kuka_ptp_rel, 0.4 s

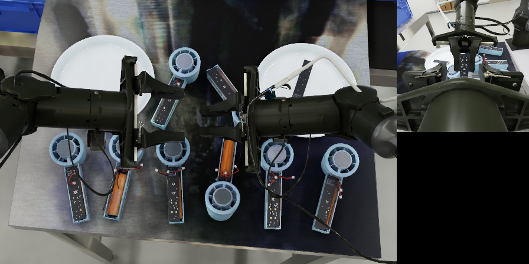R joints 19 95 -47 91 61 38, 263 -9 148, 6 95 -32, 98 0 18, 19. L joints -12 88 -47 -83 65 -48, 259 43 185, 8 -93 -36, -98 -2 -17, 54. Camera -20 13 859, 35 -1 -94, 0 -100 1

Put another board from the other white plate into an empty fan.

R: PTP_REL {A1 0.07, A2 -0.12, A3 0.01, A4 -0.07, A5 -0.27, A6 0.24}
R: GRIP(15.0)
L: PTP_REL {A1 0.06, A2 -0.06, A3 0.10, A4 0.05, A5 0.04, A6 0.05}
L: GRIP(54.1)
